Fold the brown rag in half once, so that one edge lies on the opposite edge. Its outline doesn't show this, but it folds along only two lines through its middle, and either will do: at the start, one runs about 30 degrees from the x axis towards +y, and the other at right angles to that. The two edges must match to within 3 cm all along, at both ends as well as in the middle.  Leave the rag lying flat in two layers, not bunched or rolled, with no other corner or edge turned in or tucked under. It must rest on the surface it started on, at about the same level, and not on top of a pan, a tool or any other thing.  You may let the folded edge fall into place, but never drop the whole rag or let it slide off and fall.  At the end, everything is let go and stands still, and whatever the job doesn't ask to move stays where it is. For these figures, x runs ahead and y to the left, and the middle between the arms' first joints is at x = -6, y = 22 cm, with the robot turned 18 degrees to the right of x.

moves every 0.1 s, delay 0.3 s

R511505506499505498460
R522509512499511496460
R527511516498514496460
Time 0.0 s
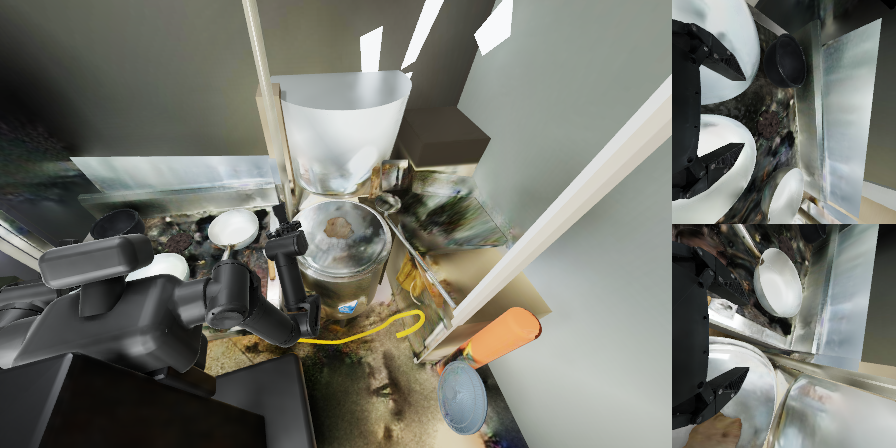C549 R436718433463560571588499548108e466706315 L274717392503559581600500497108e297705273

R527512516498514497460
R522509514499511497463
R521511514498511497473
R526512516498513496486
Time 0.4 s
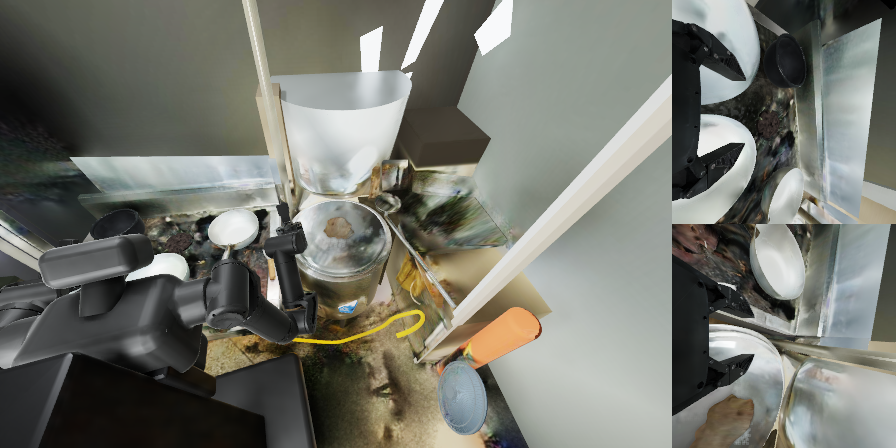C549 R446721438478563574594495533065e463707318 L274717392503559581600500497108e297705273

R521509514499511497500
R521510514498511497500
R526512516498513496500
R521509514499511497500
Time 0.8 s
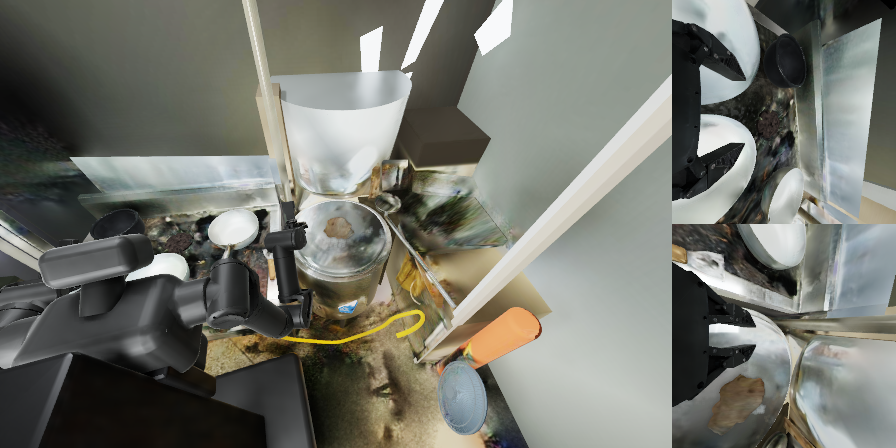C549 R456726443495565576598490516034e458707323 L274717392503559581600500497108e297705273

R521509514499511497500
R527511516498514496500e489496520
R522509514498512497500e492495518
R518507513499509498500
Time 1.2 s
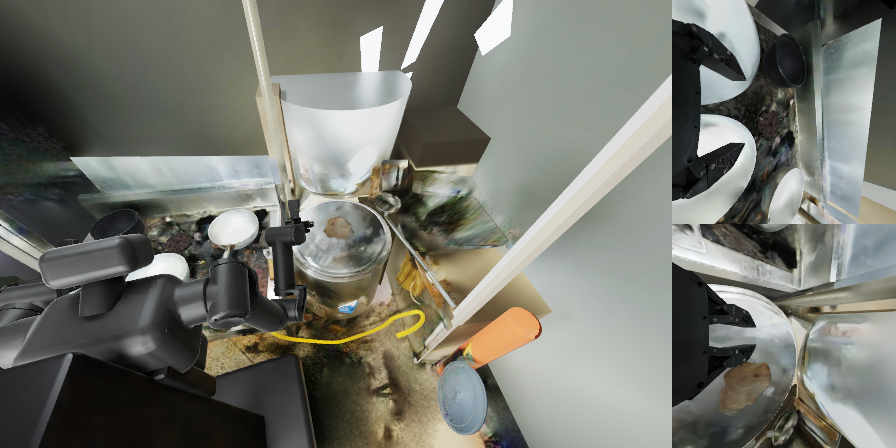C549 R467730449511567574599484499034e453707329 L274717392503559581600500497108e297705273

R518507513499509498500
R517507511499509498500
R513505509500507498500
R509505506500505499500
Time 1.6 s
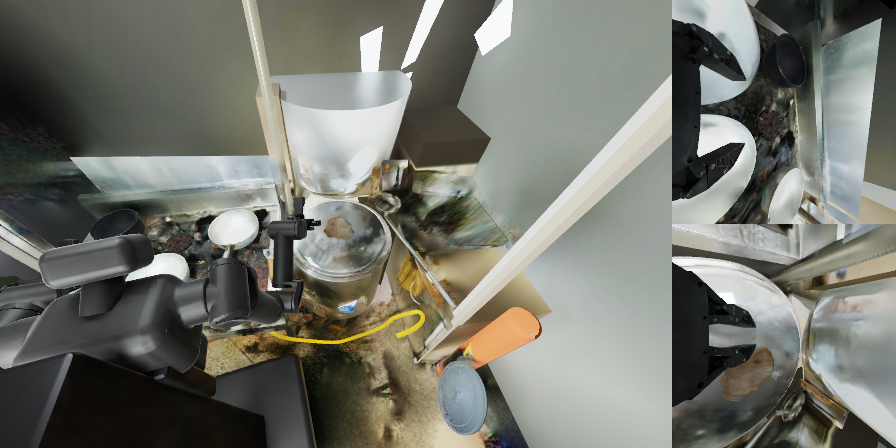C549 R475734453525567570597479485034e449706335 L274717392503559581600500497108e297705273

R508504505499504499500
R508502505499504499500e504496507
R507501505500503499500e506497506
R508501504500503499500
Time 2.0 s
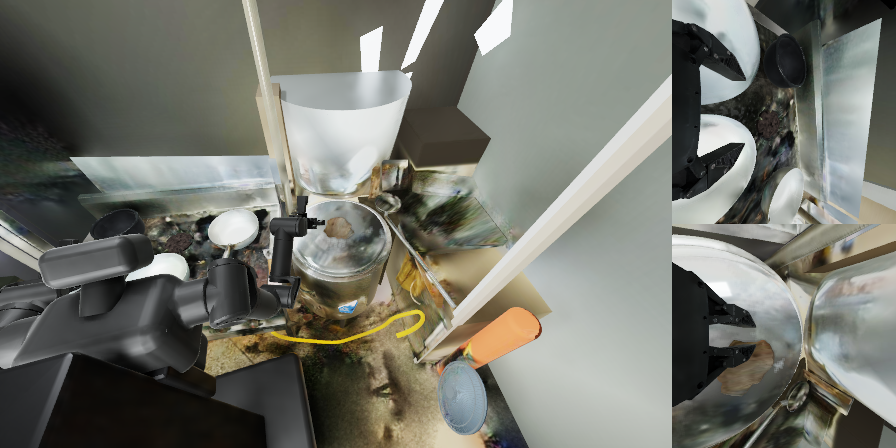C549 R481736457534567565594476475034e445704340 L274717392503559581600500497108e297705273

R506503504500503499500
R505502504500503499500
R504502502
Re505499502
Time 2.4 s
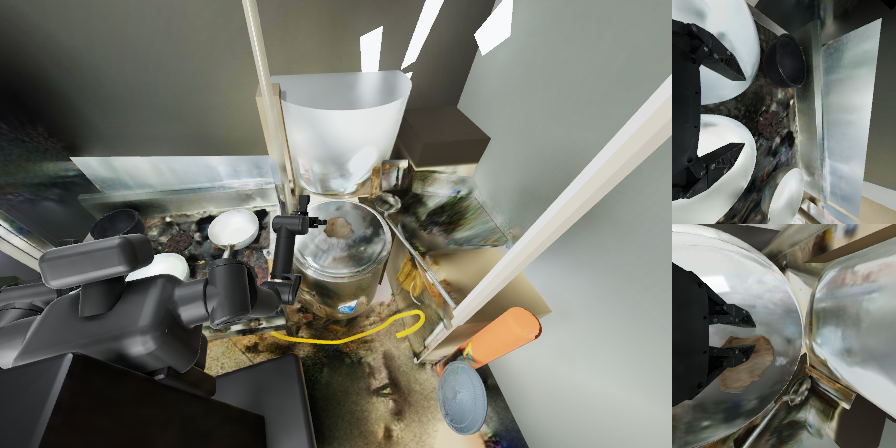C549 R484737459539567563592475471034e446703343 L274717392503559581600500497108e297705273

Re505499500
hold
hold
hold
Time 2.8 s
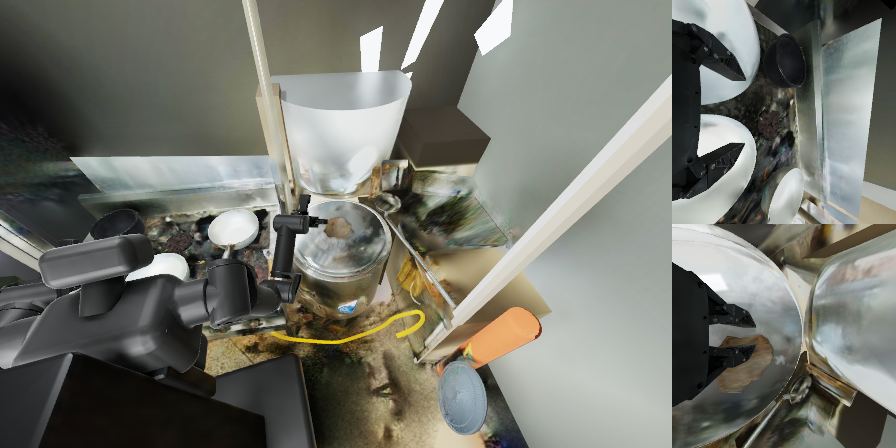C549 R485738460540567563591474469034e446702344 L274717392503559581600500497108e297705273

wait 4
R501501502
R503503504
R503501504
R502500505
R503501507
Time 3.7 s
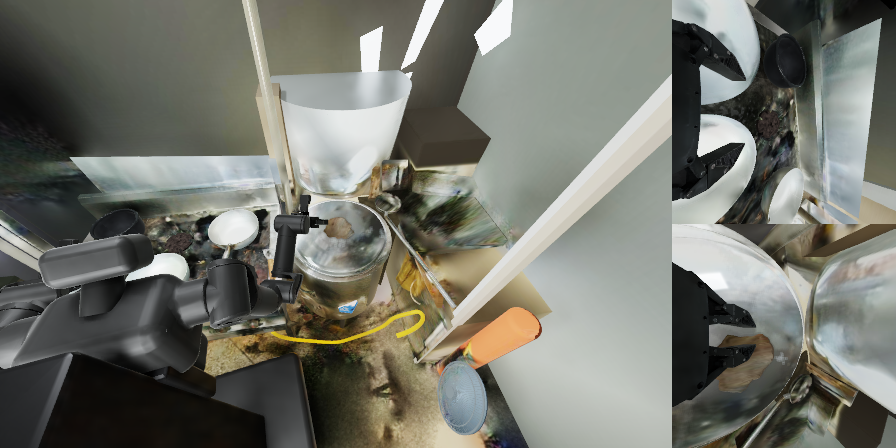C549 R486738459540567562591474469034e446702344 L274717392503559581600500497108e297705273

R502501506e510496504
R502501505e512496503
R505501505
R503503503
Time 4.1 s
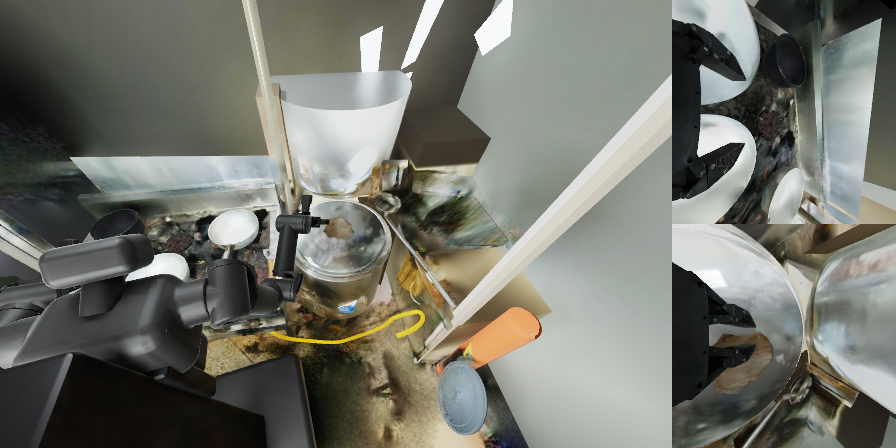C549 R487740461541567562591473469034e447702345 L274717392503559581600500497108e297705273

R501502505
R501501507
R501501506
R501501506e508495504
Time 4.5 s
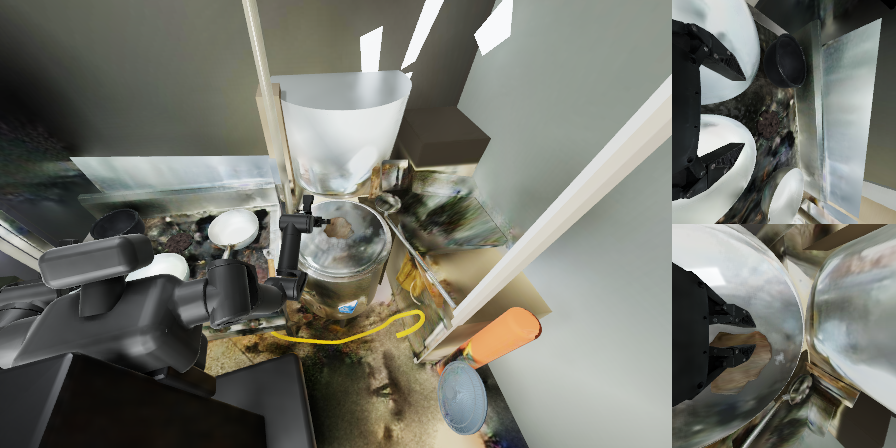C549 R489741462541567562591473469034e451701346 L274717392503559581600500497108e297705273

R501501506e509495505
R504500505
R502501505
R501501507
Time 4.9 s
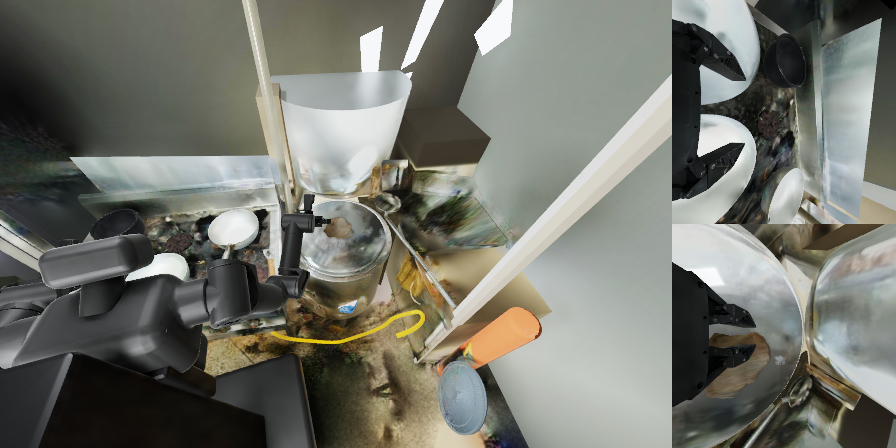C549 R489742464540567562591474469034e452700347 L274717392503559581600500497108e297705273

R501501506
R500502503
R500503502
R500505501e506498501
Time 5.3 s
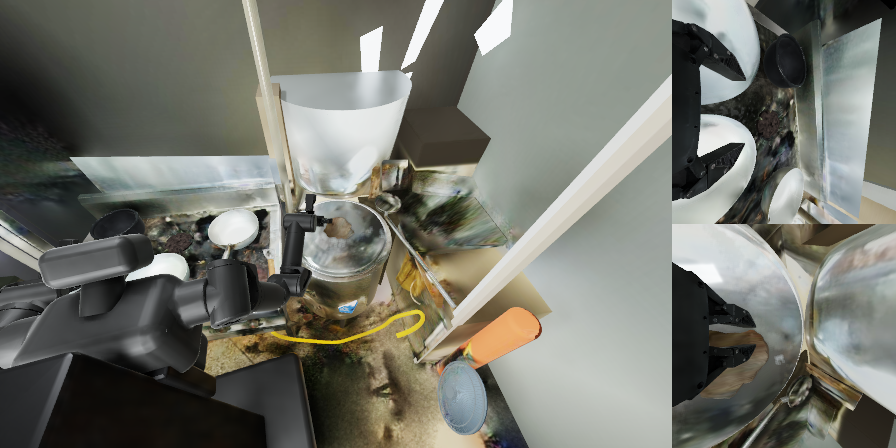C549 R491743466541567562591473469034e454699348 L274717392503559581600500497108e297705273

R500506500e507498500
R501506499
R500507499
R500500500
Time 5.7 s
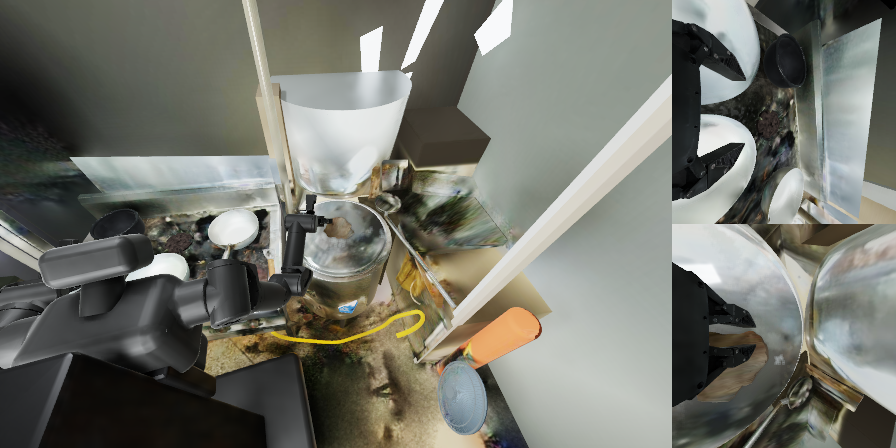C549 R491744467541567563591474469034e455698348 L274717392503559581600500497108e297705273

R500500500500500500500
hold
hold
R499501500
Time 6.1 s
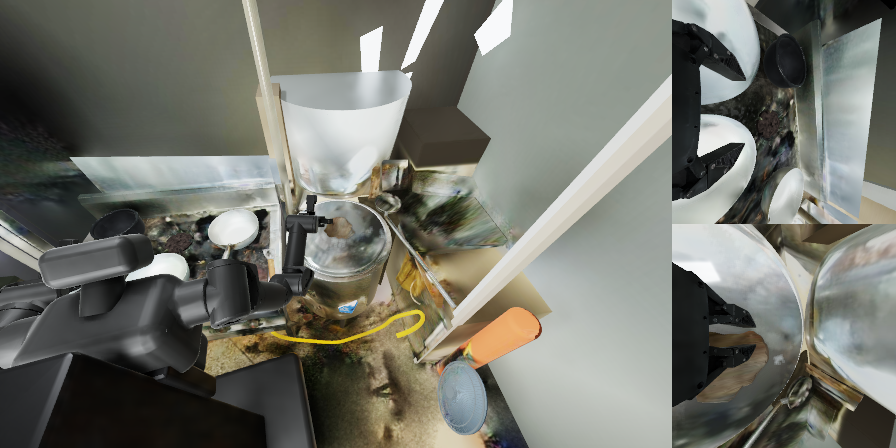C549 R492745467541566563591474469034e456698348 L274717392503559581600500497108e297705273

R499501500
R499495500
R499488500499501502500
R499489501499501502466
R500491503501500501466
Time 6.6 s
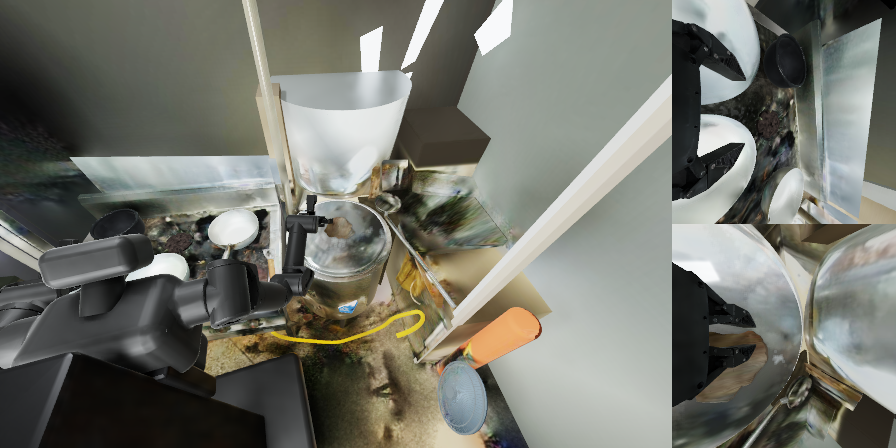C549 R492745467541566563591473468034e456698348 L274717392503559581600500497108e297705273

R500496502501500500477
R500498501500500500491
R500498501500500500491
R499498501500500500491
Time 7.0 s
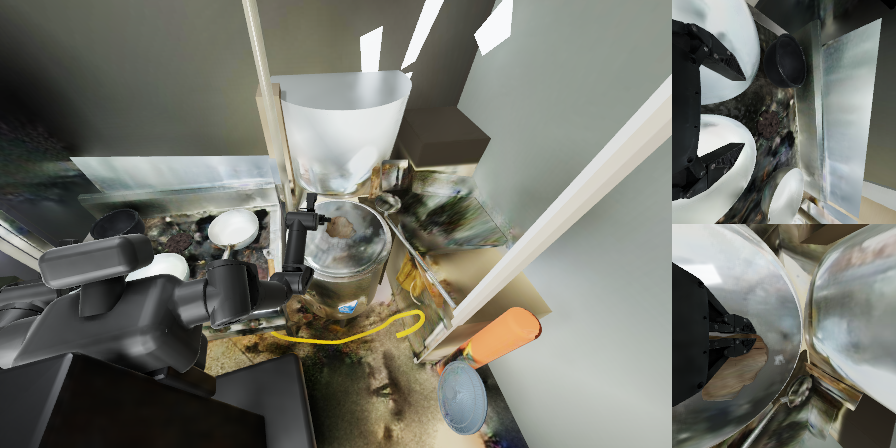C549 R492742467540567562591474468009e456697349 L274717392503559581600500497108e297705273

R499493502502500503491
R499488502503500506491
R504480500504500510491
R509475498505500513491
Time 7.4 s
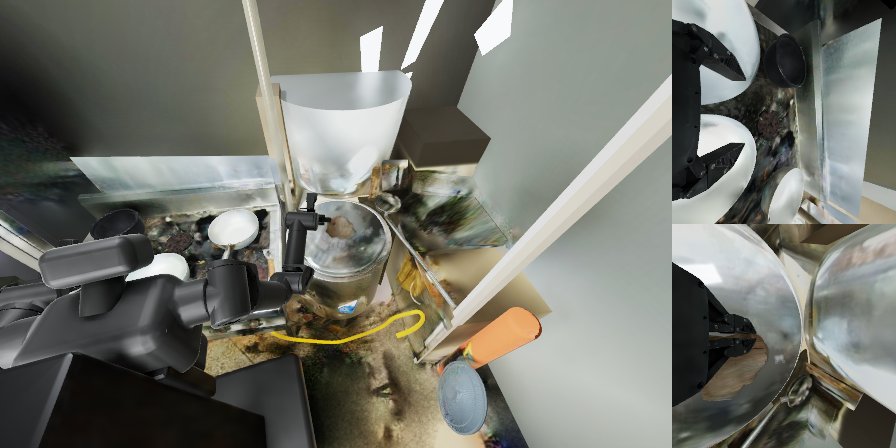C549 R492742466541568561591474468009e456697349 L274717392503559581600500497108e297705273

R510481500504501507491
R506492500
hold
hold
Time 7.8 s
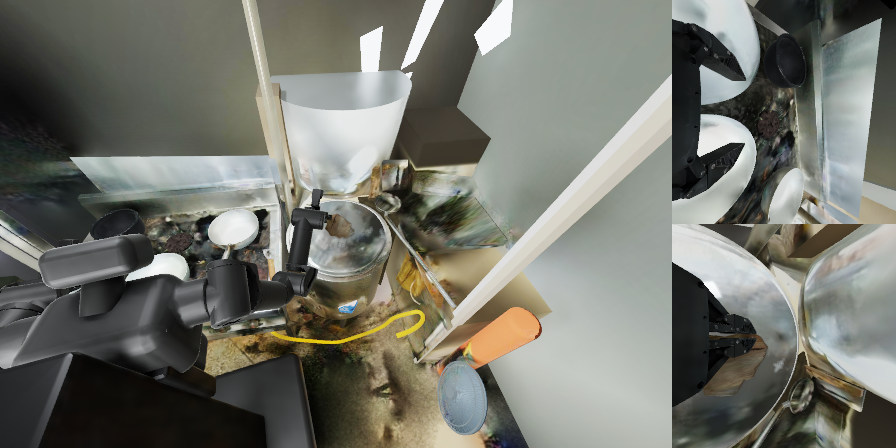C549 R493736466531569565594489468009e458697348 L274717392503559581600500497108e297705273

R499499501
R498499501
R499499501
hold
R499498501
R499498501
R500498501
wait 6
R498502501
R497505502
R496510502
R496514501499500501491
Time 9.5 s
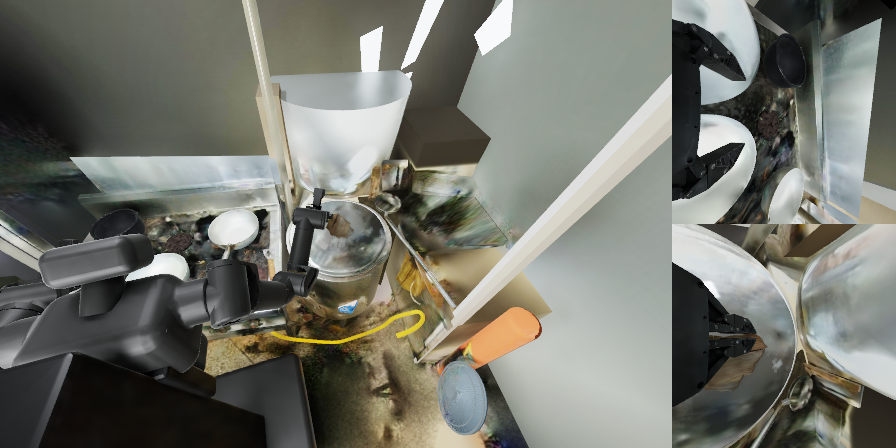C549 R494735466530569566594490467009e459697348 L274717392503559581600500497108e297705273

R496515500
R496515501500501501491
R496514501
R497512499
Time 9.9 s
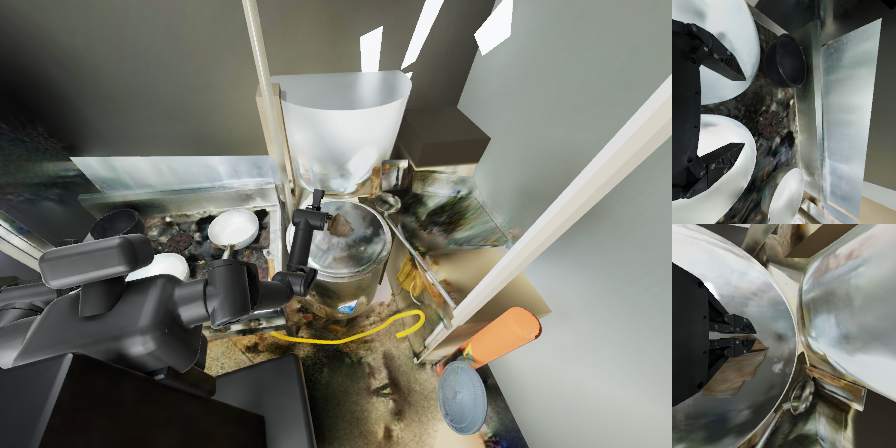C549 R492738467530569566594491467009e458697348 L274717392503559581600500497108e297705273

R499508498499500500525e504500497
R500505498499500500525e505500498
R502503498499500499521
R501503499500500499508
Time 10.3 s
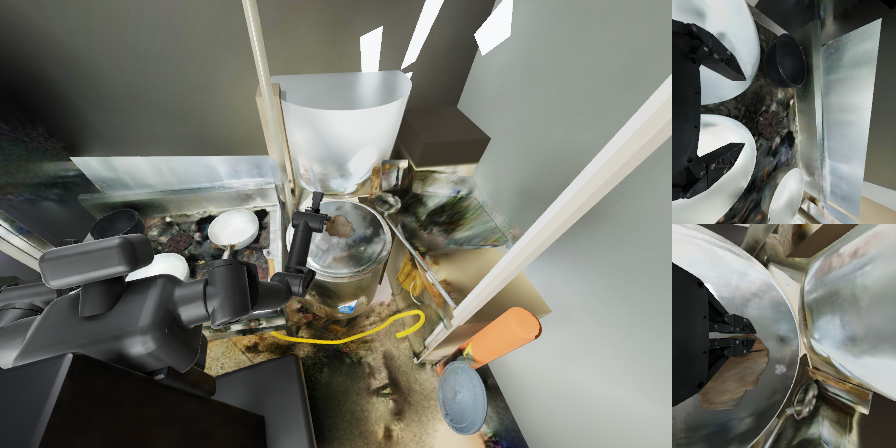C549 R491741468529569566594492467010e457698348 L274717392503559581600500497108e297705273

R501503499
R501503498
R500503498
R500503498
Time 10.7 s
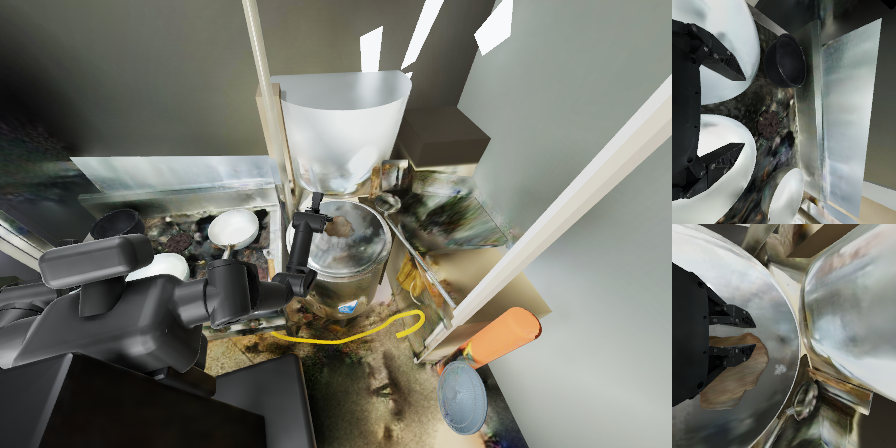C549 R491742468529569566594492467032e458698348 L274717392503559581600500497108e297705273

R500495499498500495500
R499488499496500491500
R497482502496499489500
R498479503497500488500
R499487502498500493500
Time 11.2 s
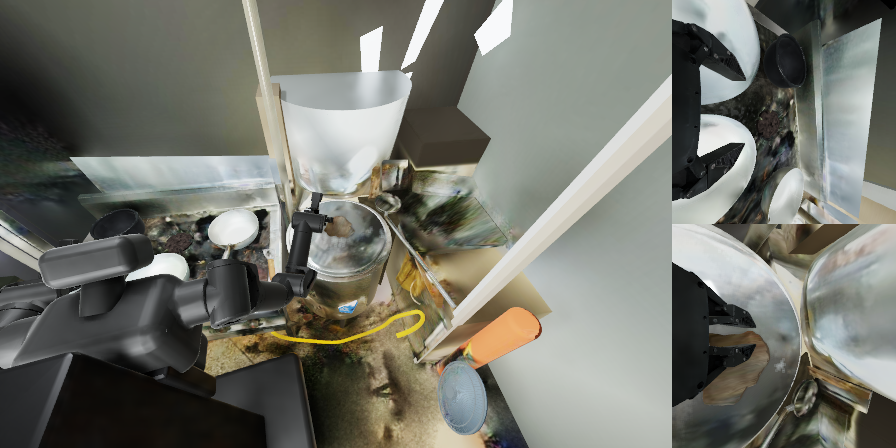C549 R491741467533569564593487467032e457697348 L274717392503559581600500497108e297705273

R498496502
R500500500
hold
hold
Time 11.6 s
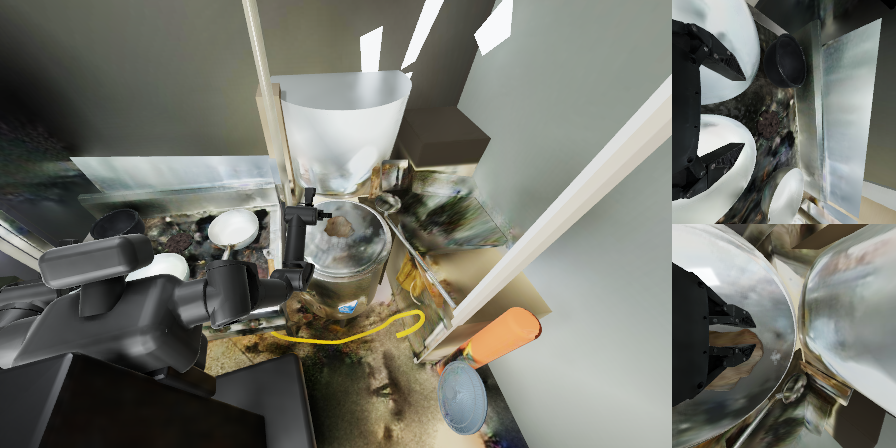C549 R490735468541567562591474468032e456696351 L274717392503559581600500497108e297705273

R500504499
R500507499500499500500
R501507499
R502509498
R501509499499499500500
R501508499
R502507499500499499500
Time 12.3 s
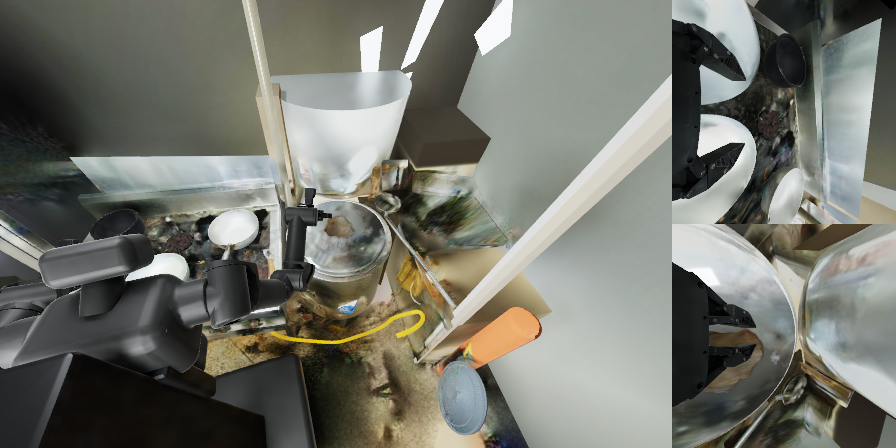C549 R490736468540567563591475468033e457696350 L274717392503559581600500497108e297705273

R501509499
R501509498499499500500
R501508498e506499498
R502508499499499499500
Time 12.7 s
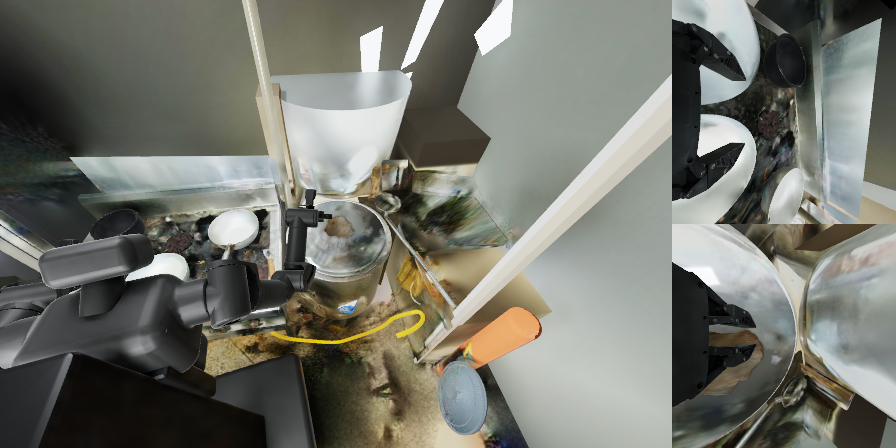C549 R491738469539567563592475470033e458696350 L274717392503559581600500497108e297705273

R502508498
R501508498
R502508499
R502509498
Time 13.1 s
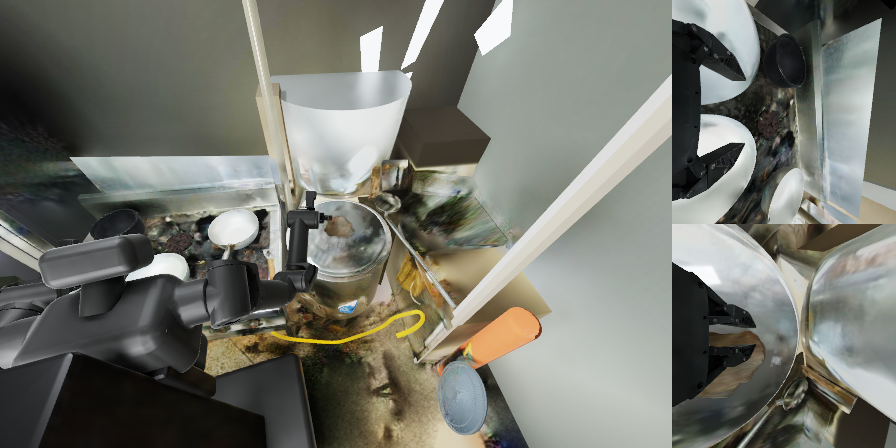C549 R491741469539567563592474471033e459696349 L274717392503559581600500497108e297705273

R502508498
R502508498
R502509498
R502509498
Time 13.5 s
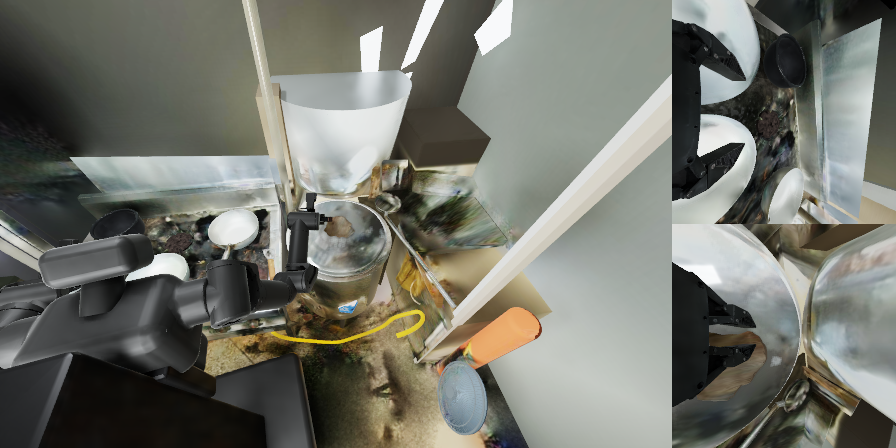C549 R491743469538567563592474471033e459696349 L274717392503559581600500497108e297705273

R502509497
R502510496
R500500500500500500500
R500500500
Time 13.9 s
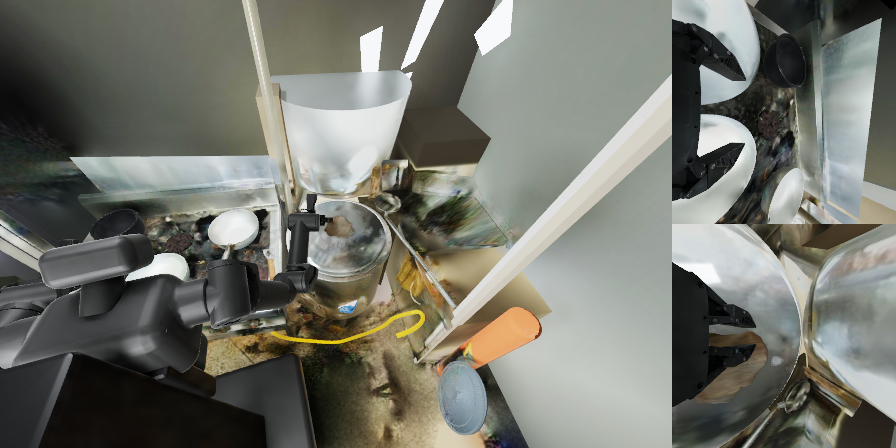C549 R491745469539567564592474471033e459696348 L274717392503559581600500497108e297705273

hold
hold
R500502499
R500494499
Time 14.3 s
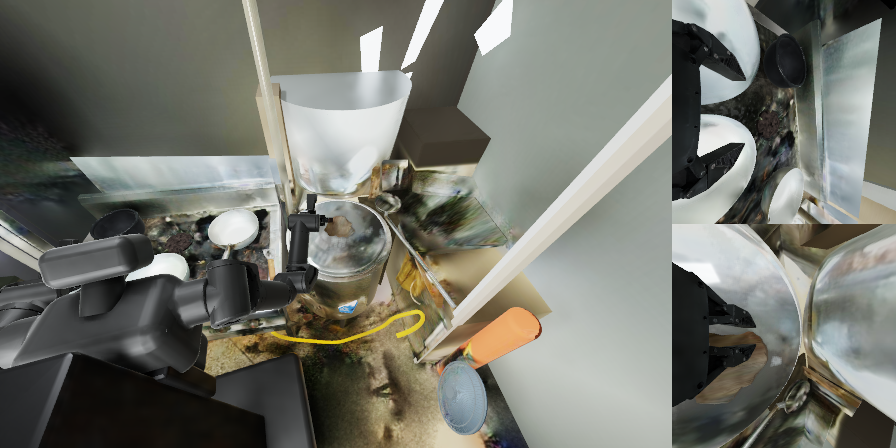C549 R491745469539566564592474471033e459696348 L274717392503559581600500497108e297705273

R500486499
R501488501500501500467
R501493502500501500467
R500498501500500500477
R501500500500500500493
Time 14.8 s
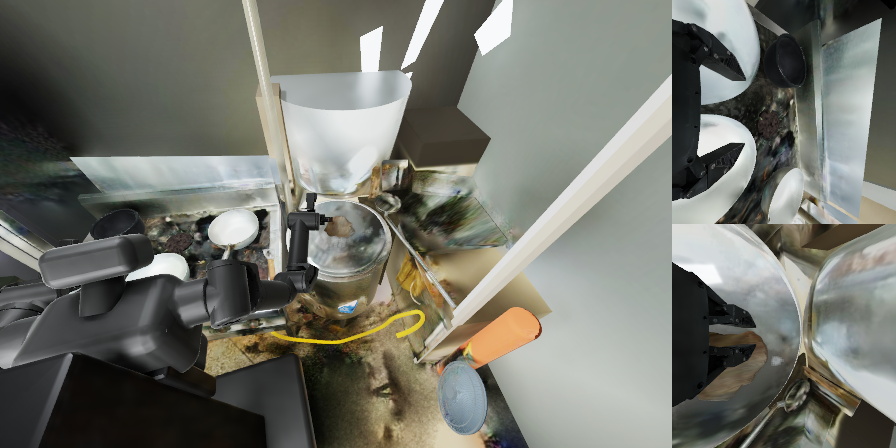C549 R491743469539567563592474471028e460696349 L274717392503559581600500497108e297705273

R501500500500500500493
R501500500500500500493
R502496499501500503493
R502492499502500506493
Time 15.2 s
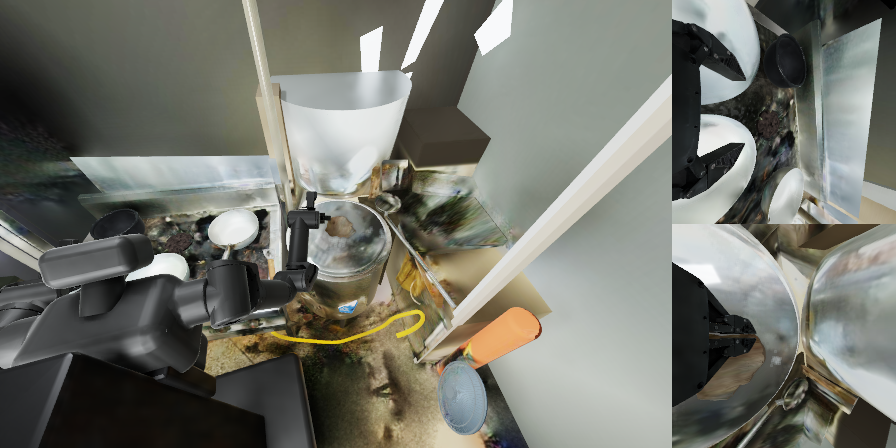C549 R491741469539567563592474471008e460696349 L274717392503559581600500497108e297705273

R507483498503501509493
R510478497504501512493
R510484499503501508493
R506494499
hold
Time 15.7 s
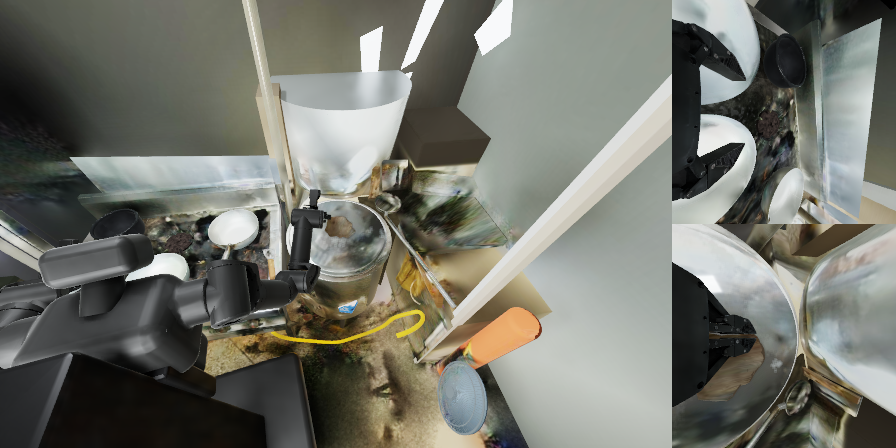C549 R492737469531569565594485471008e461695349 L274717392503559581600500497108e297705273

hold
hold
hold
R505491499502500505493
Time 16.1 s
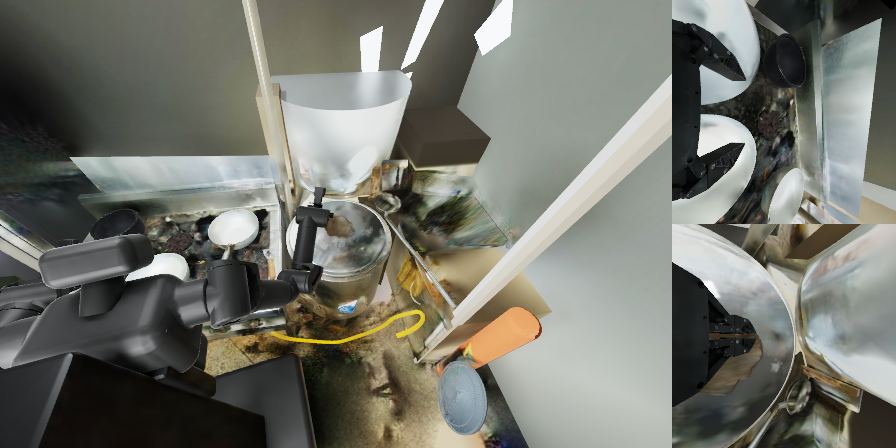C549 R494735468529569566595489470008e463695349 L274717392503559581600500497108e297705273

R511482497504500511493
R526477494506501514493
R532479492506501516493
R538488489505501516493
R540495488505501516493
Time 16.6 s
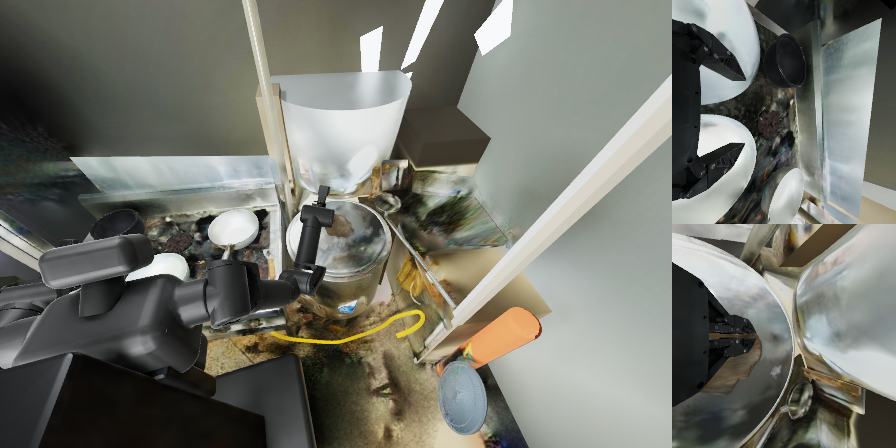C549 R495730468520570569596502471008e466694348 L274717392503559581600500497108e297705273

R528500491502502509493
R526506491502502509493
R526511491505500515493
R527509491503501509493
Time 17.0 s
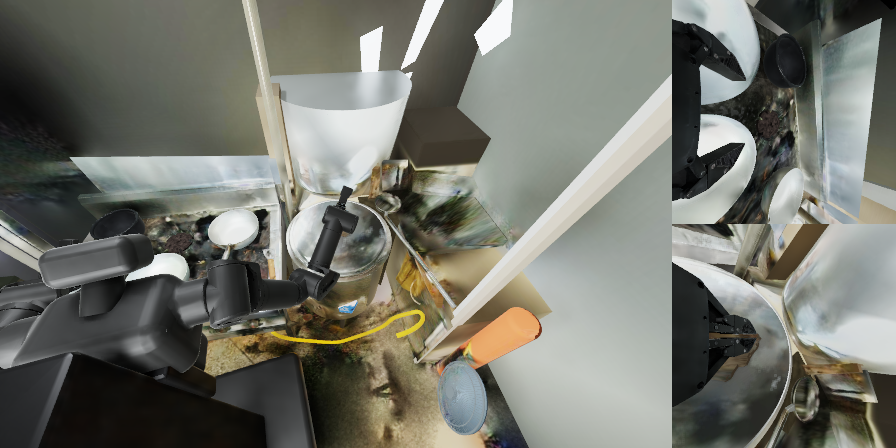C549 R506726465504567574593524473008e474690346 L274717392503559581600500497108e297705273

R524514491502501509493
R523519493504500514493
R522518491501502509493
R515514494501501507493
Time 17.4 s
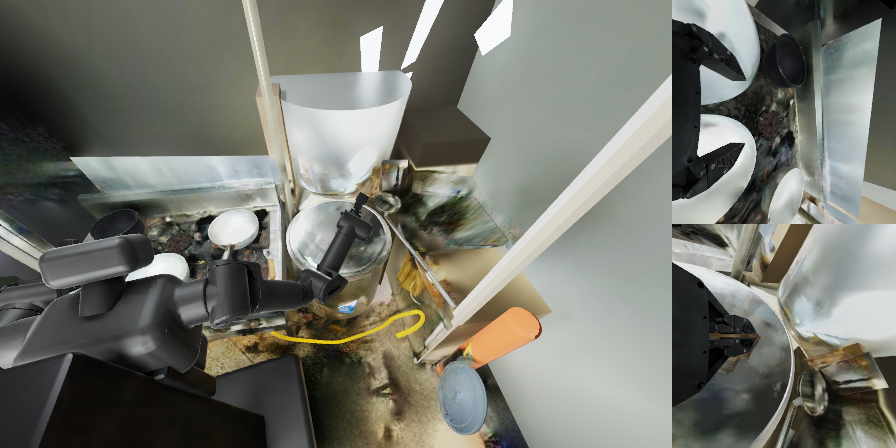C549 R516728462493562578587541474008e481687343 L274717392503559581600500497108e297705273

R511514497503500509493
R512511496500501504515
R508505497499501499515
R502497499498500492512
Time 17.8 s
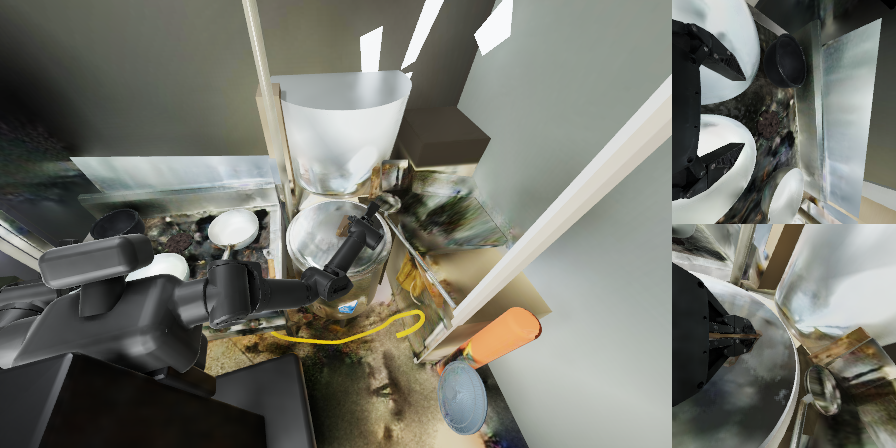C549 R522734460484557581580555477007e485683343 L274717392503559581600500497108e297705273

R499496497496500487505
R491498498496499486500
R488502499496500486500
R489508499497500491500
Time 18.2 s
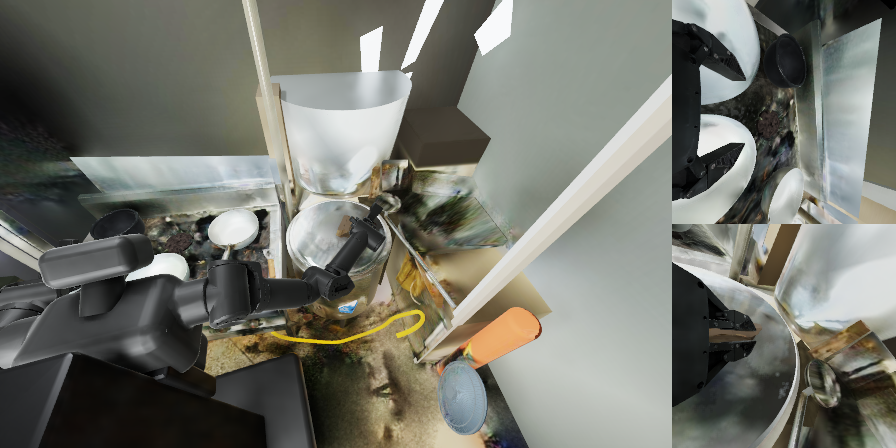C549 R524736459488559580582551474020e486683342 L274717392503559581600500497108e297705273

R492511498498499495500
R498511497498500496500
R499506498
R500506499
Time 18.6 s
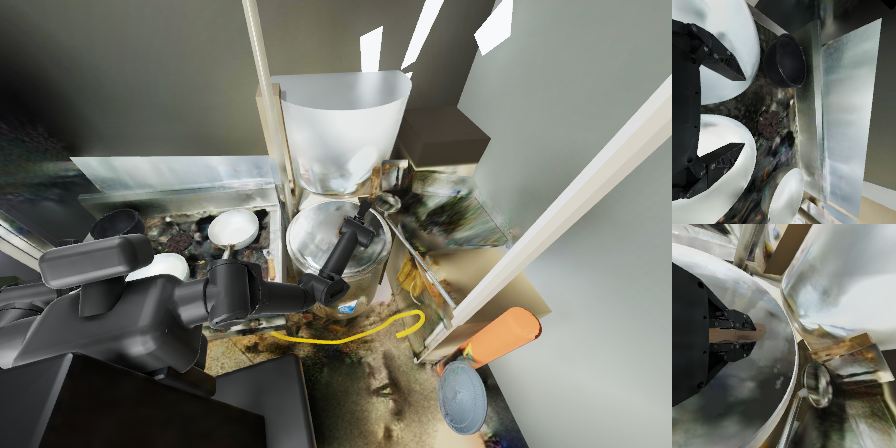C549 R521737458497564577589537473021e482688340 L274717392503559581600500497108e297705273

R501507499
R500510499
R501511499
R501508499
